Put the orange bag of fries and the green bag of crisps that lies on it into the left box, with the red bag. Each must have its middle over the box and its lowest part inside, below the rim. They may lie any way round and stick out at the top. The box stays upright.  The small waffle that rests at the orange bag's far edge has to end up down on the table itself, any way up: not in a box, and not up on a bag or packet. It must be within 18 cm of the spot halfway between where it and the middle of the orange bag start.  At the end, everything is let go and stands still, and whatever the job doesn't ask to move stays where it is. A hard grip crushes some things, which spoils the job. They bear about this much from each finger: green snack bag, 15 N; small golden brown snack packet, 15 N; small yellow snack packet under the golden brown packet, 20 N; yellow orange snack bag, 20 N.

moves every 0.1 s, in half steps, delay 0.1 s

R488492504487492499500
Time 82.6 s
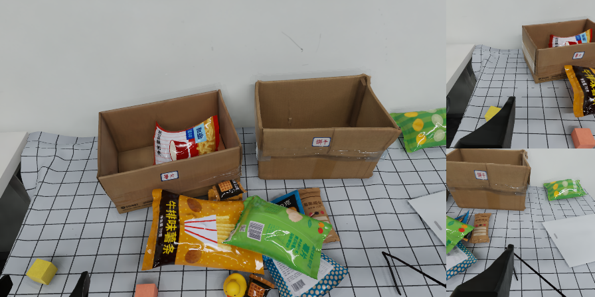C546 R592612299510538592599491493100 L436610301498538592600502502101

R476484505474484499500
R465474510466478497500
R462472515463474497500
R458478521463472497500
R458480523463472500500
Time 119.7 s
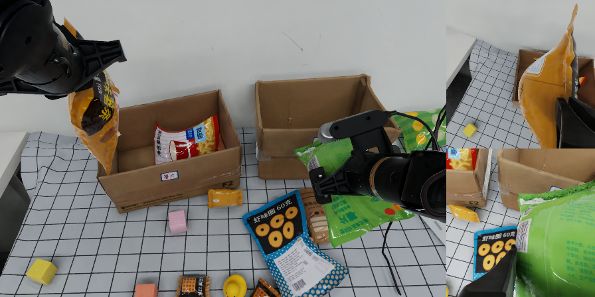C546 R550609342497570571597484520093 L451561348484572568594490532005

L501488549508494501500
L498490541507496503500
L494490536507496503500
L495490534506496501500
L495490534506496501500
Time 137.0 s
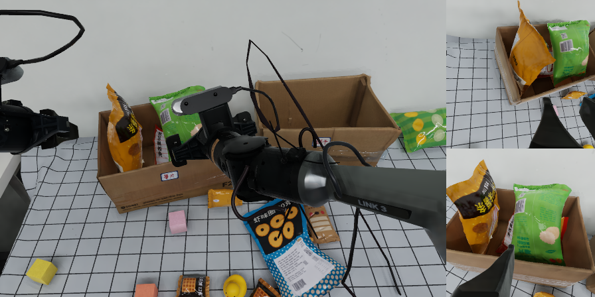C546 R490605365471546584594495535100 L435588350529573562595472489033

R496484495
R496484495
R498484497
R498486497
R499492498
R499496498
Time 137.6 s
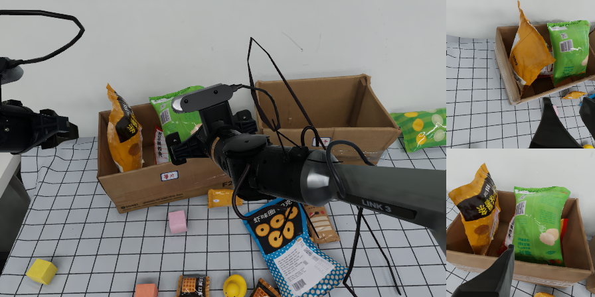C546 R490603365471545584594496535100 L435588350529573562595472489033

hold
hold
hold
hold
hold
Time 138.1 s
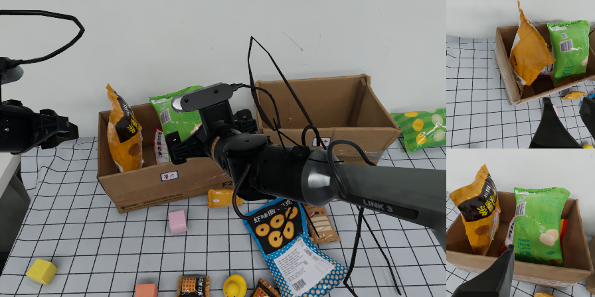C546 R490603365471545584594496535100 L435588350529573562595472489033

hold
hold
hold
hold
hold
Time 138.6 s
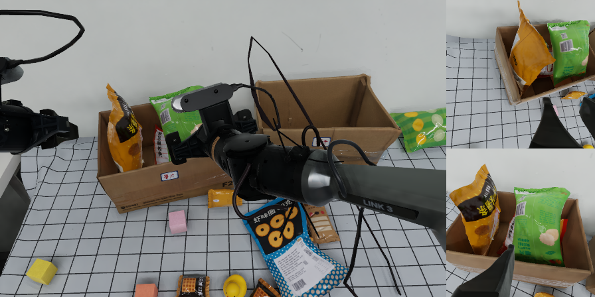C546 R490603365471545584594496535100 L435588350529573562595472489033

hold
hold
hold
hold
hold
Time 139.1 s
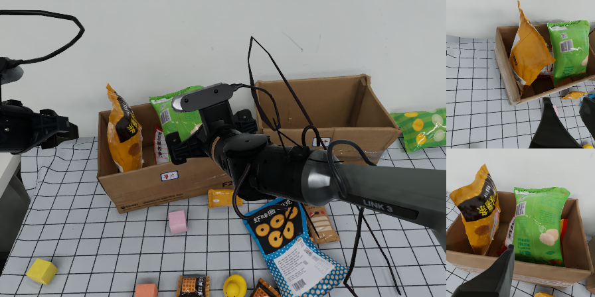C546 R490603365471545584594496535100 L435588350529573562595472489033

done
